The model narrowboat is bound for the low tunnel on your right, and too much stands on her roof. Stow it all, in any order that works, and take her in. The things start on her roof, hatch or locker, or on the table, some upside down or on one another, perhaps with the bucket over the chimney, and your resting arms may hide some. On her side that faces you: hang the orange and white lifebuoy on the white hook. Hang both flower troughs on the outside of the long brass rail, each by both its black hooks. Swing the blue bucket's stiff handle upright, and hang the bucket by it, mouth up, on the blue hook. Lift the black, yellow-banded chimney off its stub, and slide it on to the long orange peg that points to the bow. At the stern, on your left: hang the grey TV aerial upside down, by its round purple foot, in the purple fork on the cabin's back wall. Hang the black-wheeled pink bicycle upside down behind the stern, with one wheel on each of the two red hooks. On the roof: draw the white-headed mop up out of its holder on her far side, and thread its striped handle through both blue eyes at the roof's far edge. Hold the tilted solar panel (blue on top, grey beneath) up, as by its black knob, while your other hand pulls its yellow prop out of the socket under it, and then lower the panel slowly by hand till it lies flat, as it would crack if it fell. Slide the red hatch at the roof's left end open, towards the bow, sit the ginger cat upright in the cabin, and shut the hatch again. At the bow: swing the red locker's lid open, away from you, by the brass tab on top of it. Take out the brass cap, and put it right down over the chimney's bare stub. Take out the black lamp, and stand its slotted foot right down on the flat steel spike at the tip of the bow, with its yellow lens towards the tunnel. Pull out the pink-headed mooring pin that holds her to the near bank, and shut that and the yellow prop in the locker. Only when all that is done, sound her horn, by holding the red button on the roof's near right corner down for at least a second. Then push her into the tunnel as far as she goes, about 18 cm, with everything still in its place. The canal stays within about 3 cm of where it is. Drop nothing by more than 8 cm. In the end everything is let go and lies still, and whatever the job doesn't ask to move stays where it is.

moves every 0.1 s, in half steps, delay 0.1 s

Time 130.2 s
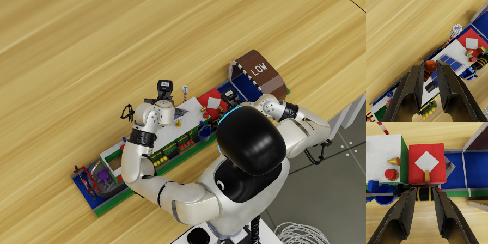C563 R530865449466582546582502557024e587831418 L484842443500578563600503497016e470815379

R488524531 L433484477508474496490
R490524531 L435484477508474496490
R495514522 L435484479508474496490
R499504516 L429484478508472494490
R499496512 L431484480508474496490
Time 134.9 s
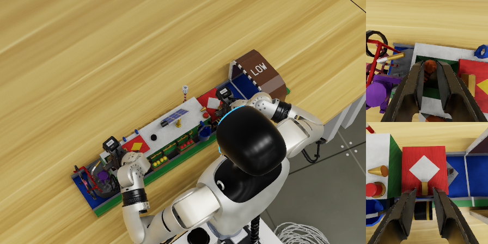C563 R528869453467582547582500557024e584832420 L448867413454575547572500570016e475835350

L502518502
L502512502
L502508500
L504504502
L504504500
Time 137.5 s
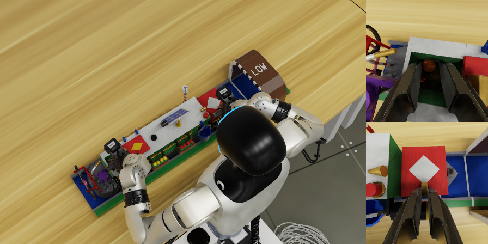C563 R528869453467582547582500557008e582831422 L449869414454575547572501570024e476835350

R477446527492500496500 L502444502
R475452529490500495500 L502444502500502496500
R474462533488500495500 L506454502500504494500
R472468538486500495500 L508460504500504492500
R468478542488500495500 L512464507500506492500
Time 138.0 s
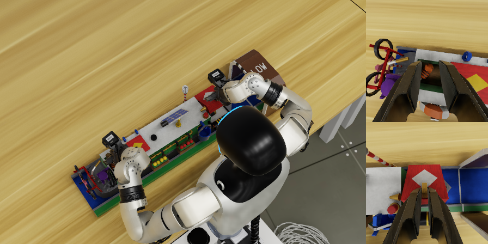C563 R523859461471585544582499557008e575826430 L449860414455576547572500569024e474833352

R466482548488500495500 L514466509500508494500
R466492548490498495500 L523472519500514496500
R463498550490500495500 L531478526500520500500
R463510550492500494500 L539494520498520500500
R464520548492500494500 L542510506494518498500
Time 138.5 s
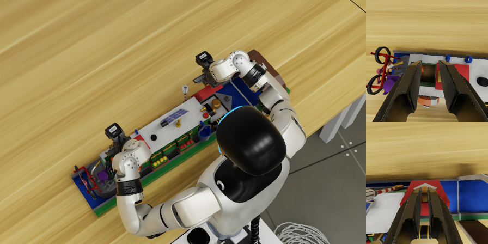C563 R514856473475590536582500557008e560820437 L454854418461577551578499562024e472832356

R478518531494500494500 L530508500496512498500
R483522523494498494500 L522514493494508496500
R485524519496498494500 L517518489494506496500
R485528519496498494500 L515520489494504494500
R489526515496498494500 L514516491496504496500
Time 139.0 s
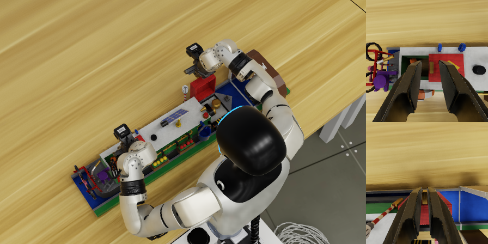C563 R509859480477591533583501556008e551812439 L459857416465579550581500558024e473833355

R494518504496498496500 L508516498
R500512498 L504518500
R502508494 L498518502
R502508492 L496518502
R502506494 L496518502
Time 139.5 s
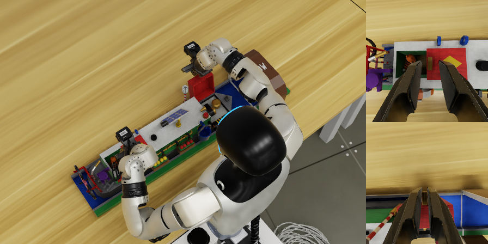C563 R508861482476592532583502556008e547809439 L459860416466580550582499557024e474834354

R502506494 L498518500
R502506494 L498512498
R502504492 L500506500
R502504494
R502504494
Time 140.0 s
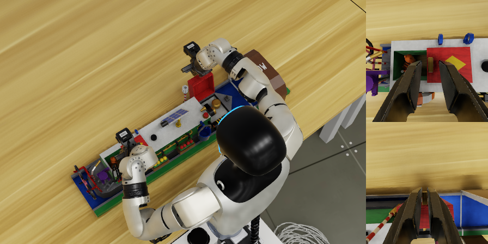C563 R508861482477592533582501557008e547809439 L459862416466580549582500557024e474834354

R502504494
R502504494
R502504494
R502504494
R502504494
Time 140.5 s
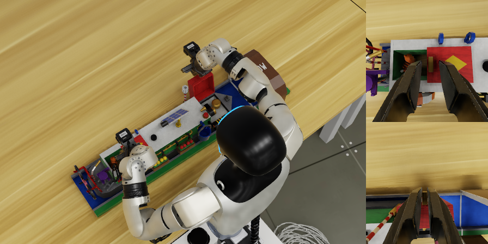C563 R508861482477592533582500557008e547809439 L459862416466580549582500557024e474834354

R500504494
R502504494498500498513 L481500487
R502504496498500498513 L461500474
R498500500500500502508 L444500463
L442498461
R494486504 L448498465
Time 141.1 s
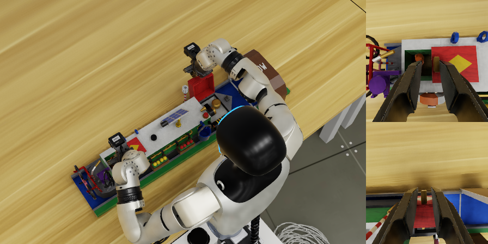C563 R509861481478592532582500557020e547809439 L453862411468581550583498556024e472831349

R492472508 L454498468
R497452510504502502500 L463498474
R503436512508504502500 L465498476
R504428498506502504500 L477498485
R509428486504502504500 L483500489
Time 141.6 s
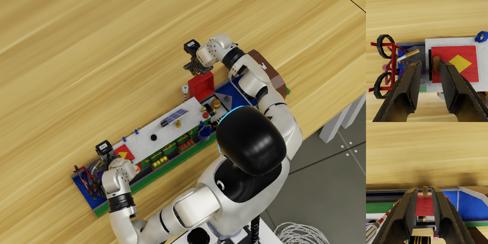C563 R510855480480593530582500557020e548809439 L446862407468581550583498556024e470828345

R520446467506500506500 L490500493
R532462452506500508500 L490498493
R518466467507500512500 L490498493
R511482485511502517521 L492498492
R514492505511506511521 L494498494
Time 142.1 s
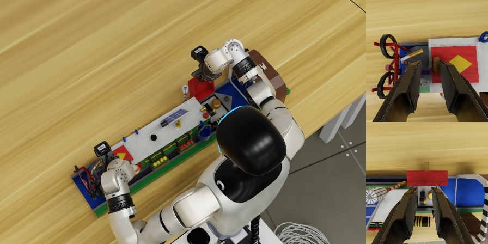C563 R515851470477593529581501559029e553818437 L446862407468581550583498556024e469828344

R511490509510506507511 L496498496
R497480512508504506500
R498486508504504504500
R500490508
R500490508
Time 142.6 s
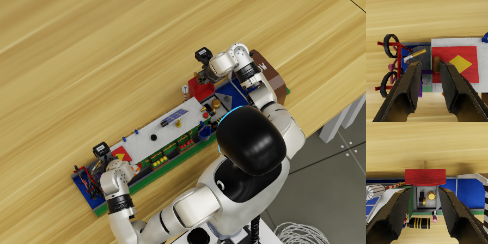C563 R516852470475591532581502558040e554822435 L445862406467581549582499557024e469828344

R500490506
R500492506
R500494504
hold
hold
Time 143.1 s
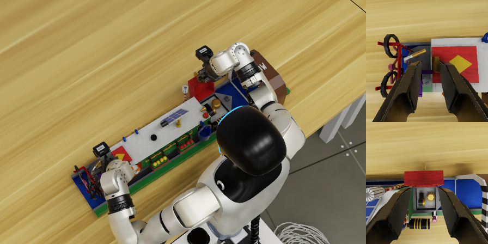C563 R516851471475591534582502557040e554823435 L445862406467581549582499557024e469828344

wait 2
R512526493506500506500 L498502500
R523552487513498511500
R533564488519498513500 L500502500498500500500
R531536484525492517500
R527514473527486519500e598530457
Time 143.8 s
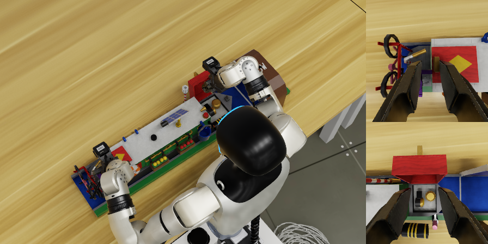C563 R522861468468586539581504558040e562831428 L445862406467581549583499556024e469828344

R509498478521486513500e579508476
R494496470513484509500
R494504464504486506500
R506510464504490500500
R507508474504492498500
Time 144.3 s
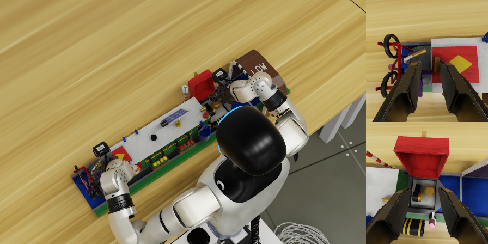C563 R524861461458579544575503567040e575834423 L445862406467581549583499556024e469828344

R507508478504494498500e532492494
R509510482e534488496
R507510478500496500500
R503510476498494502500
R507508480
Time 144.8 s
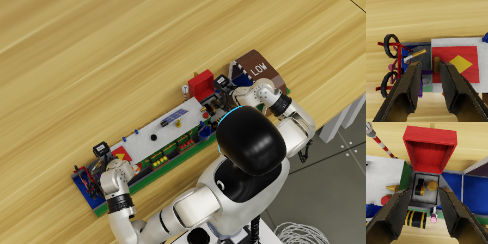C563 R525862457456578544572501570040e580833421 L445862406467581549583499556024e469828344

R507508488500498498500
R508508494
R508508498
R508508498
R508508498
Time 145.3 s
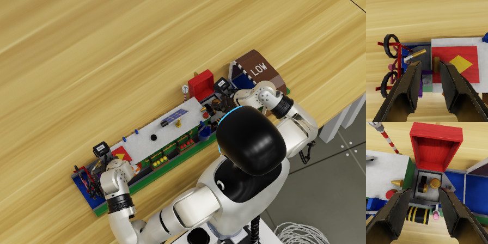C563 R525862456455578544570501571040e581833420 L445862406467581549583499556024e469828344

R508508498
R506506500
R502504500
hold
hold
